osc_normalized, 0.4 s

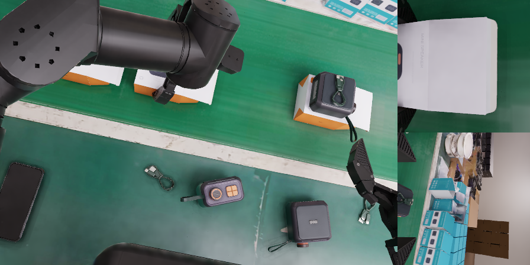R 376 -354 255, 94 23 -26, 25 -97 3, 108. L 474 61 16, 2 26 -97, -100 3 -1, 99. Camera 159 35 845, 23 -10 -97, 19 -97 15

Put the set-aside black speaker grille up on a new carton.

[0.000, 0.000, 0.000, 0.000, 0.000, 0.000, -1.00, -0.001, -0.001, 0.003, -0.002, -0.001, 0.005, -1.00]
